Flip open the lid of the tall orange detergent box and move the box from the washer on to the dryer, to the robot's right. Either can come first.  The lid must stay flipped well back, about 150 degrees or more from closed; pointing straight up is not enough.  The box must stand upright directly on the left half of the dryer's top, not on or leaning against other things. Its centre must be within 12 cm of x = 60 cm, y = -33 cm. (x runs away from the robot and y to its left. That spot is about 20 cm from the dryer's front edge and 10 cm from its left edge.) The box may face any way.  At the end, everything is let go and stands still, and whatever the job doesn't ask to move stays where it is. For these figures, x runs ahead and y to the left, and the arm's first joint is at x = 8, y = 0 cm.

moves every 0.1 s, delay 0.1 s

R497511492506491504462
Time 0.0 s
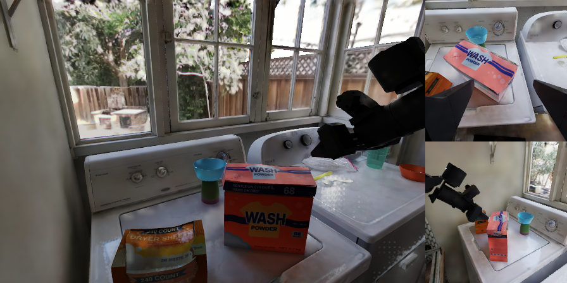C516 R564539359467564569590501543087

R493522483512482507462
R488538481516477510460
R487545481518478512460
R489549491515487511478
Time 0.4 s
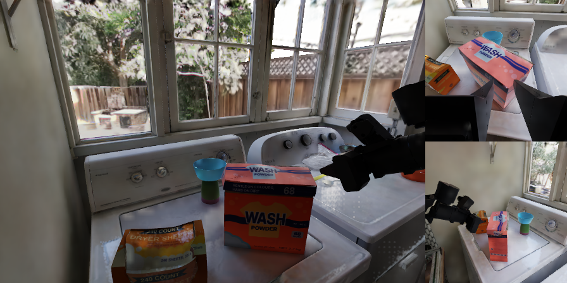C516 R561551353445549568578501562022

R489544499512495509491
R491536506508499507500
R493531509505500505500
R496516507503500503500
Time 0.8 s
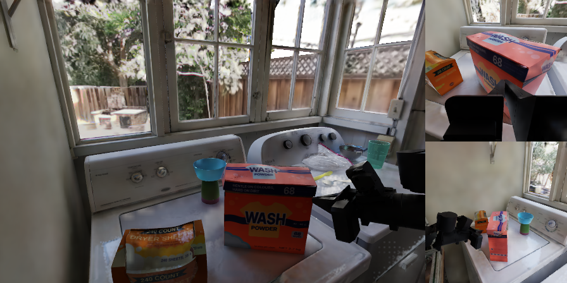C516 R557568353435531569573501568000

R498504502
hold
hold
hold
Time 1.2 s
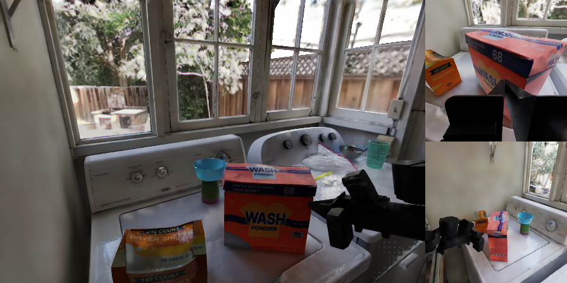C516 R556571354434529569573501569000

hold
R499507504502500501500
R497516508503500503500
R495514512503500503500
R494508515
R496500514
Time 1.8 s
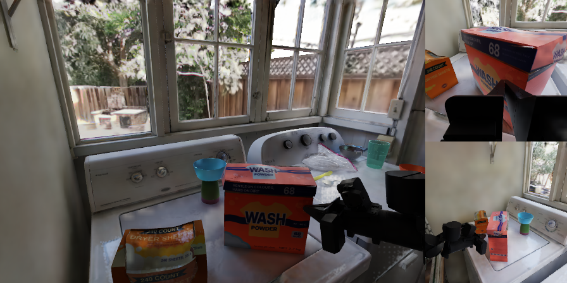C516 R555575357434525571573501568000

R497494511501501501500
R499489506
R500484503
R499477500
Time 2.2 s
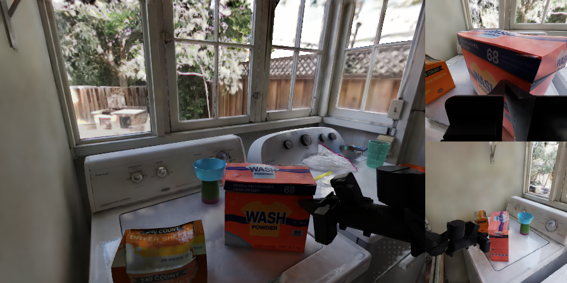C516 R554573361434523571573501568000

R500474499
R500470500
R500466501
R501462506499501499500
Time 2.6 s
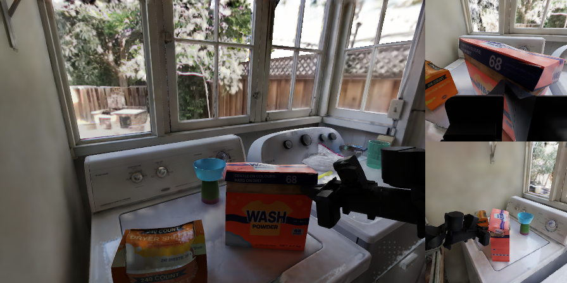C516 R554562361434524571573501568000

R501461510498501498500
R503464517496501496500
R503467521494501494500
R504473524493502493500
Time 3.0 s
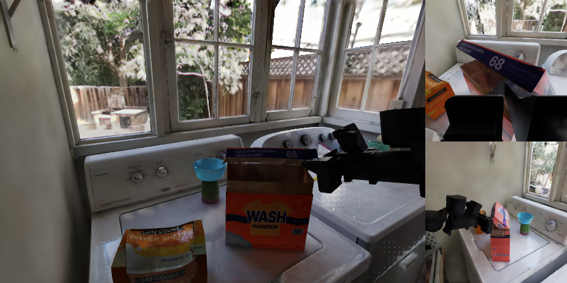C516 R554548366436529571575501567000

R503477524494502494500
R501487506498500498500
R498496488501499501500
R497513486503499503500
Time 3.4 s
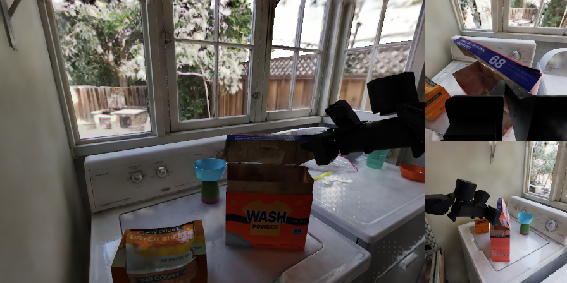C516 R555541371439537570575501566000

R499523494504500503500
R502521507501501501500
R503510515
R503493523496502497500
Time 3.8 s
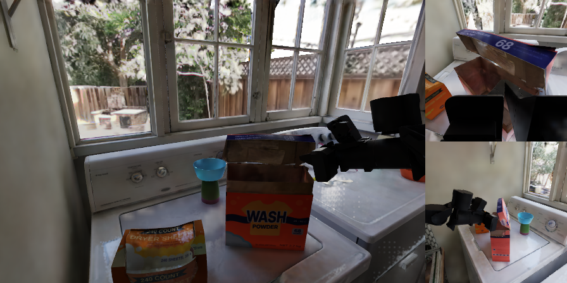C516 R555548370438534571576501566000

R503482527493502494500
R504477534492501492500
R506482540491501491500
R507495544490500491500
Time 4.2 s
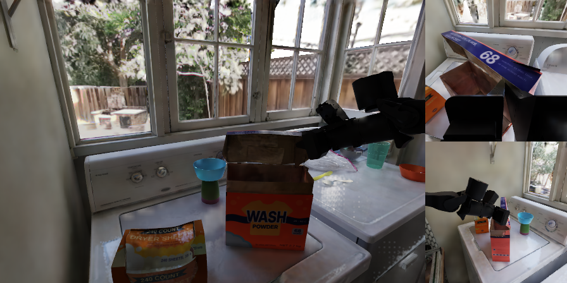C516 R557542383443545568577501564000

R507504545490500491500
R506517542490499492500
R505521537491499493500
R504524530495499496500
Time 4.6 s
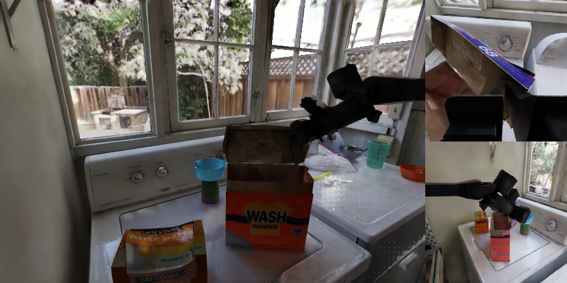C516 R559545400449561560577501564000

R503524523
R503522517500501500500
R502521513
R501512507
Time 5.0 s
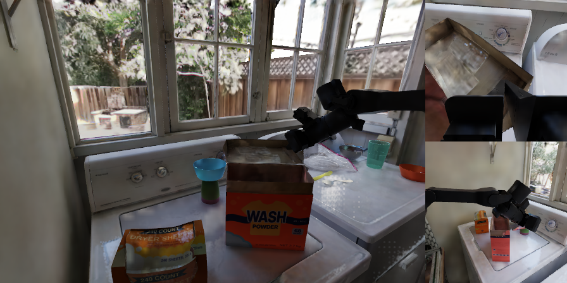C516 R560555408450564558577501564000

R501504502
hold
hold
hold
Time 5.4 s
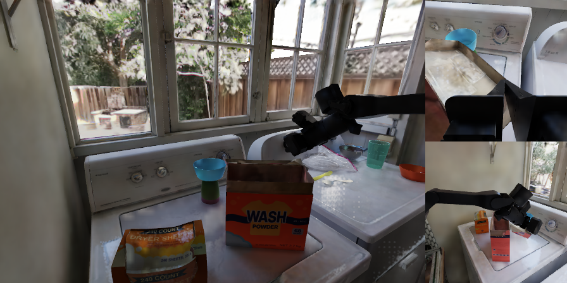C516 R561557409450564558577502564000

hold
hold
hold
R499494490500507499508
R499488480499513499508
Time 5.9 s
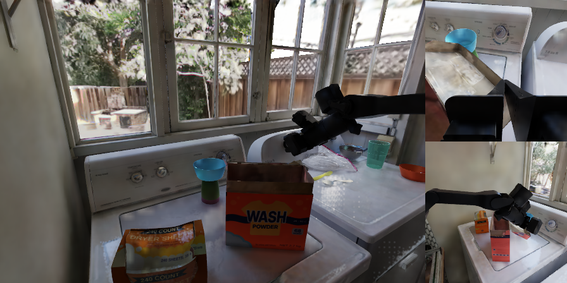C516 R561557409451565559577501563002

R496481464498521499520
R497479453498526499517
R497488445496528498524
R496497441494526498515
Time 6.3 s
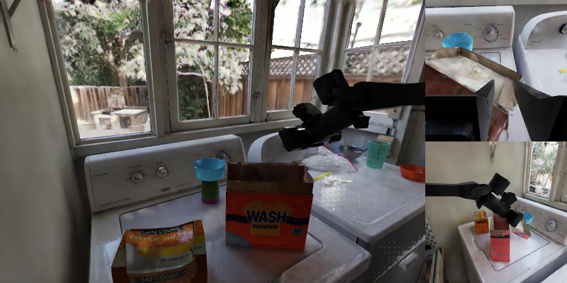C516 R559549393472567569592500538030

R497504442492523498524
R496506443491520499514
R498507457492515499515
R497507469493510499505
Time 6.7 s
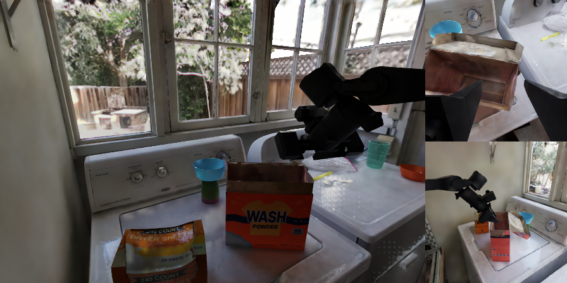C516 R557550371495575566600499509060

R500504485497505499500
R499501495
hold
hold
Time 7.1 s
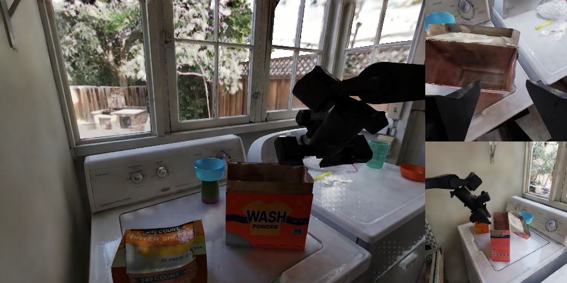C516 R557551365500577564600498502065

hold
R508507505499503500500
R516514510498506500500
R518524515498508500484
R515529519499509501484
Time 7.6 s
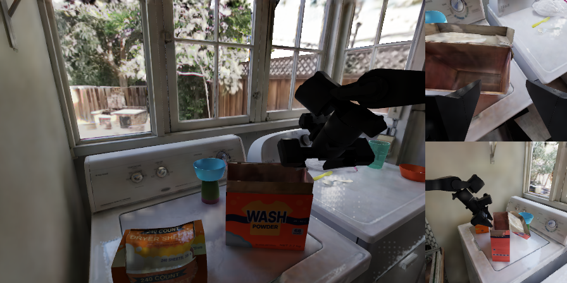C516 R561555368504578563600497497058

R509529521500507500481
R503525521500505500488
R501520516500502500482
R501516513
